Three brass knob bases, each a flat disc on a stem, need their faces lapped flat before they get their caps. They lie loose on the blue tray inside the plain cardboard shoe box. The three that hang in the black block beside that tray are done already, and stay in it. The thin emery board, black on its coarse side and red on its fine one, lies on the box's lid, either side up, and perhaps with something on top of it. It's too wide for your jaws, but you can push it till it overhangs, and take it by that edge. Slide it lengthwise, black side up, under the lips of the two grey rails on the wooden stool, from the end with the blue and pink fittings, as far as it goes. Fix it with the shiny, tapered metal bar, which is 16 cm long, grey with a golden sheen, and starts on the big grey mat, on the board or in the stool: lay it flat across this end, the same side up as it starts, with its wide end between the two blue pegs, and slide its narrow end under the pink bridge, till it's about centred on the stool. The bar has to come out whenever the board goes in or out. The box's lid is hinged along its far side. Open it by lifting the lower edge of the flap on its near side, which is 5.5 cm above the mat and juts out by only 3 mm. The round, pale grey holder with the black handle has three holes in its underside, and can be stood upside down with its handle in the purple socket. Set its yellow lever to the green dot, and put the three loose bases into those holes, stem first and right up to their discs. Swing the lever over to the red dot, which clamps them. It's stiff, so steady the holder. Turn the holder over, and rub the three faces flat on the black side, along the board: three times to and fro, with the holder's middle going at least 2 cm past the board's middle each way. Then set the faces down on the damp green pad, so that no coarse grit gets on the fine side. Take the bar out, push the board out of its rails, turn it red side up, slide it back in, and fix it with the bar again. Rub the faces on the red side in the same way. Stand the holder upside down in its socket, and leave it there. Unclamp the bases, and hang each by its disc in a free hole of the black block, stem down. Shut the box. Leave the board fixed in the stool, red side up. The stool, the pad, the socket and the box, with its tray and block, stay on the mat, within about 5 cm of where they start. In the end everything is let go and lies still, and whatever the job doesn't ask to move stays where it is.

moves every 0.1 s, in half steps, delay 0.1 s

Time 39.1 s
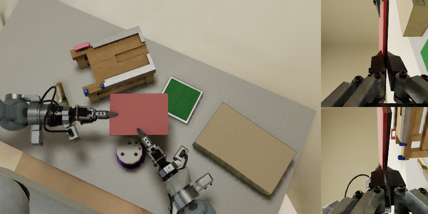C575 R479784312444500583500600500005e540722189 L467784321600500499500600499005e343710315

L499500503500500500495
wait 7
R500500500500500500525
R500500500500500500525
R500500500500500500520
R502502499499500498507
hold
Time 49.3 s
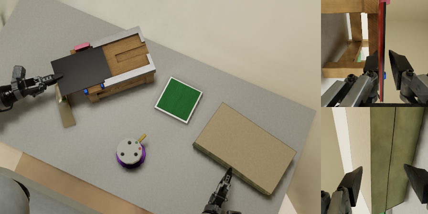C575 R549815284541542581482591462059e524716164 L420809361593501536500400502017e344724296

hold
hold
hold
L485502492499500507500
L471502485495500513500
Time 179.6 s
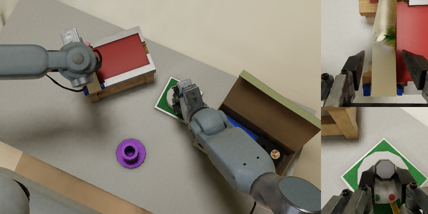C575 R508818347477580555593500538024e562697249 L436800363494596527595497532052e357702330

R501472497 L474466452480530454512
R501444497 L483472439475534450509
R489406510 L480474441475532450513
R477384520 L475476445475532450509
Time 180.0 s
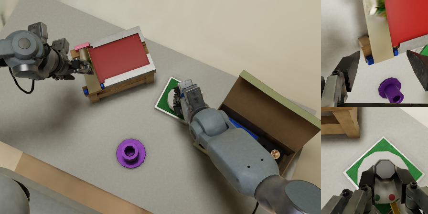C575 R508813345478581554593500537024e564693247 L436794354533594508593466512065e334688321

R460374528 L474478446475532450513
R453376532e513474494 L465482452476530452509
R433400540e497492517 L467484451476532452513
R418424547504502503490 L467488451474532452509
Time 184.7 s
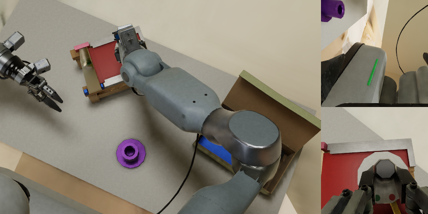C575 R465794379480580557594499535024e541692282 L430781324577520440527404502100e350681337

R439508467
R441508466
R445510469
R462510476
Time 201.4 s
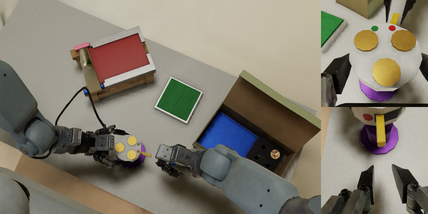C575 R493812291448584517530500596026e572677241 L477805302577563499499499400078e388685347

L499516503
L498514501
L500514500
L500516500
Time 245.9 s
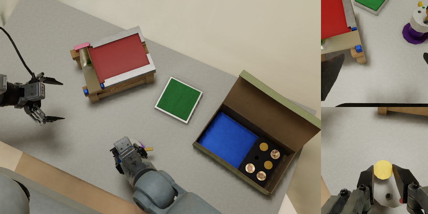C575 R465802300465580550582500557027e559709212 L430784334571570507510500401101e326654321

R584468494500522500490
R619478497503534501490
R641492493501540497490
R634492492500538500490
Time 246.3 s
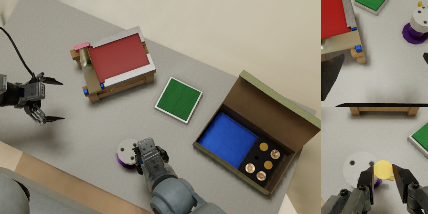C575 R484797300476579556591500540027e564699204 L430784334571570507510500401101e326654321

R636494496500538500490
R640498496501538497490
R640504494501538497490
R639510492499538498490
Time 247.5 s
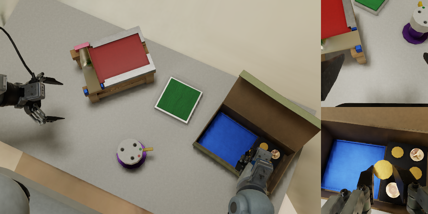C575 R566806298524579556592500460027e567684191 L430784334571570507510500401101e326654321

R525542501500508500490
R510536497
R500520500
R499508498e495510494
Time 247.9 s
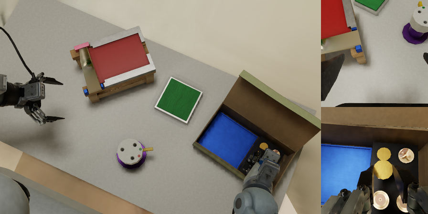C575 R572814298528579554589499455027e566690193 L430784334571570507510500401101e326654321

Re494506492
hold
hold
hold
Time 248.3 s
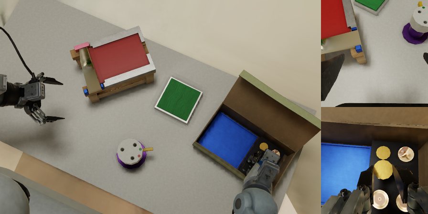C575 R572814298528579554589499455027e565691192 L430784334571570507510500401101e326654321

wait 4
R499504498
R496508497
R496512497
R498514496
R500510496
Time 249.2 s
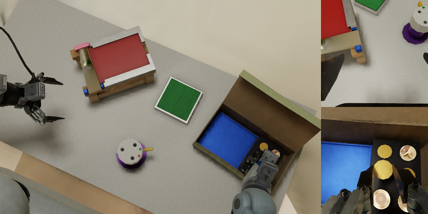C575 R571816298528579554590499455027e564692192 L430784334571570507510500401101e326654321

R498510496
R499512498
R497514499
R499512498
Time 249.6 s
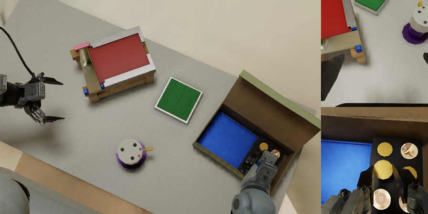C575 R571818298528579554590499455027e564693193 L430784334571570507510500401101e326654321

R499510498
R499508498
R498512496
R499514498
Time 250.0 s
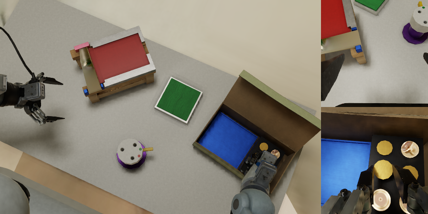C575 R571819298528579554589499455027e563695193 L430784334571570507510500401101e326654321

R499516498
R499516498
R499514498
R499514498
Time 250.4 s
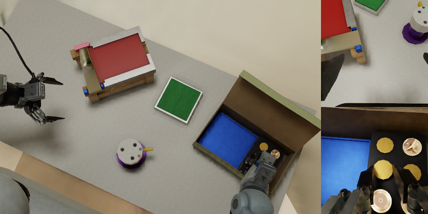C575 R571822298528579554589499455027e563696194 L430784334571570507510500401101e326654321

R500514500
R500512500
R500506500
hold
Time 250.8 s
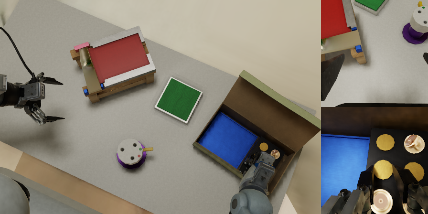C575 R572825298528579554589499455027e562698194 L430784334571570507510500401101e326654321

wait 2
R498500501500500500514
R500500500500500500509
R500500500500500500507
hold
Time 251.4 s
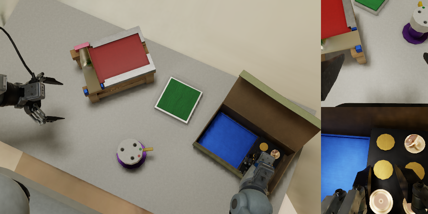C575 R571825298528579554589499455035e562698194 L430784334571570507510500401101e326654321

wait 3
R500480500
R500458500
R493438512500480500496
R485426528498462501500
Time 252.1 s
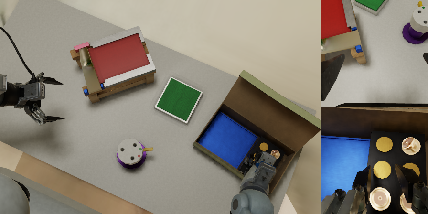C575 R571820297526580555591499458035e564694193 L430784334571570507510500401101e326654321

R486424536496452500490
R480426541495446498492
R481426543496444497488
R483428542497444499492
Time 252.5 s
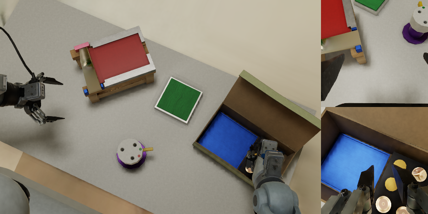C575 R566805304504582558600499494025e568684193 L430784334571570507510500401101e326654321

R486428540496444497488
R491428540496446497492
R490428543495446498490
R488428544495444498494
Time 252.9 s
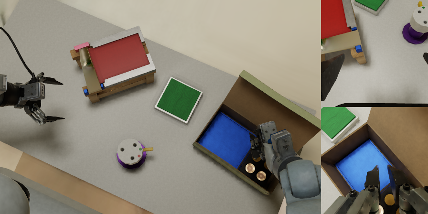C575 R560791310480584551593499537012e570680197 L430784334571570507510500401101e326654321

R494426552497450499489
R504428558499456498492e506524562
R531430576501472497500e502528572
R551428595502490499500
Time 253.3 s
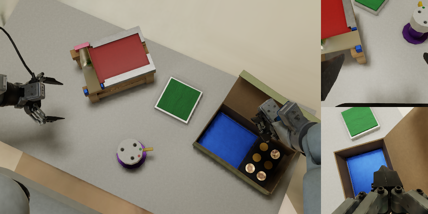C575 R559778318464586537573501568000e571683209 L430784334571570507510500401101e326654321

R572452605
R579476611
R566520585
R552550561
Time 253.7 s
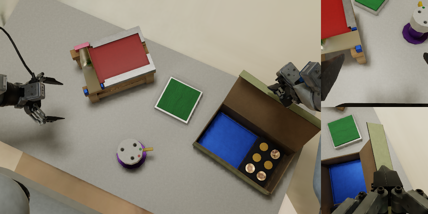C575 R570771338463585537571500571000e570688228 L430784334571570507510500401101e326654321

R528576520
R510582497
R489548468
R470512448
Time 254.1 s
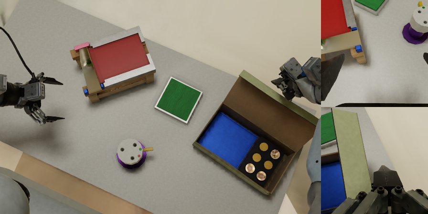C575 R575783343464585538572499570000e567692237 L430784334571570507510500401101e326654321

R456484433
R442486419
R432500406e506490394
R425510401e500488395
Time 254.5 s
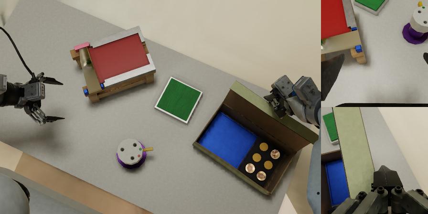C575 R567781329465585538572499569000e570690221 L430784334571570507510500401101e326654321

R424526404
R427536406
R433554413
R439568416
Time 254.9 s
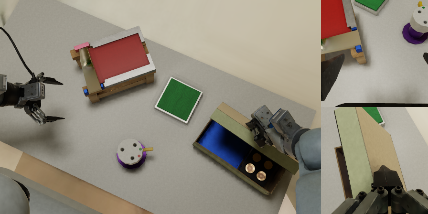C575 R554787311465585538572499569000e570687204 L430784334571570507510500401101e326654321

R447586428
R456596437
R469590455
R480582468
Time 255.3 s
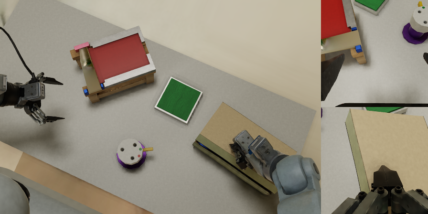C575 R545803299464585538572499570000e568688198 L430784334571570507510500401101e326654321

R491560482
R497542488e487530500
R502526495e490522498
R502516499
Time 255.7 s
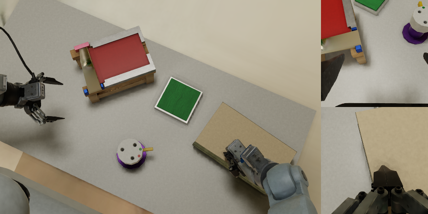C575 R543814296464586537571500570000e566693199 L430784334571570507510500401101e326654321

R501484497500500500514
R499458494500500500506
R495426489502500499525
R489410487502500499522
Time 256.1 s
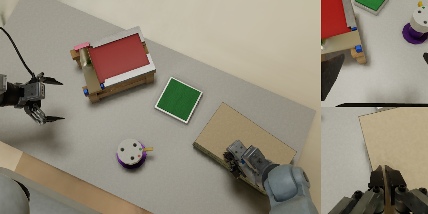C575 R543810295464586537572500570008e566690197 L430784334571570507510500401101e326654321

R485408487501500502540
R483412488501500502532
R488436490500500500526
R490458494502498499513
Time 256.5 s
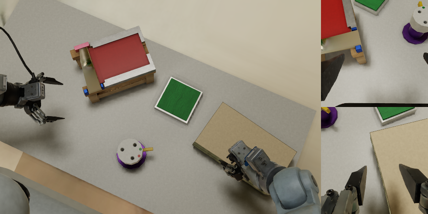C575 R541793292464585537572500569050e568678191 L430784334571570507510500401101e326654321

R495480498500498500506
R498492501
R499496503
R499498503
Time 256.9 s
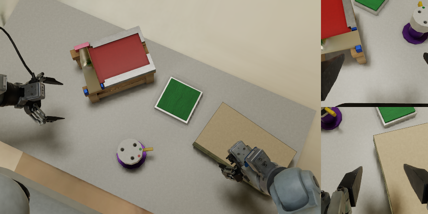C575 R540789291463585537571500570059e569675189 L430784334571570507510500401101e326654321

R502498504
R502498504
R501498502
hold
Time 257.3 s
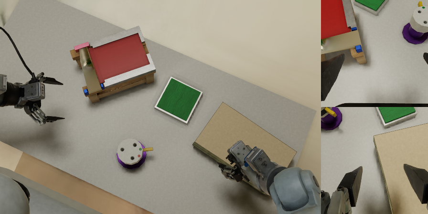C575 R540789291463585537571500570059e569675189 L430784334571570507510500401101e326654321

hold
hold
hold
hold
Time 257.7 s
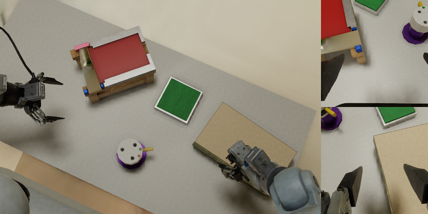C575 R540789291463585537571500570059e569675189 L430784334571570507510500401101e326654321

hold
hold
hold
hold
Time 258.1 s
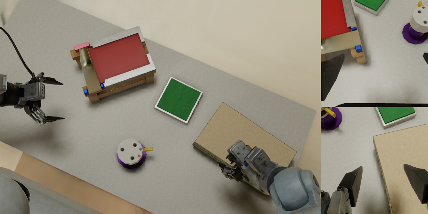C575 R540789291463585537571500570059e569675189 L430784334571570507510500401101e326654321

done
